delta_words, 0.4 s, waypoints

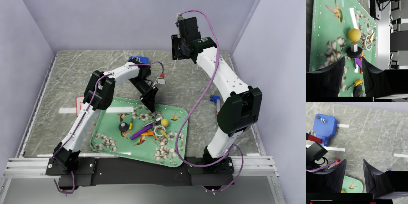R 128 610 636, -10 63 77, 99 -1 13, 39. L 14 816 463, 68 40 -61, -4 -81 -58, 37. Camera 878, 1 85 53, 100 -1 0

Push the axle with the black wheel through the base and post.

R open 1 L right 31 down 14 near 15 tipaway 2 ccw 1 open 1
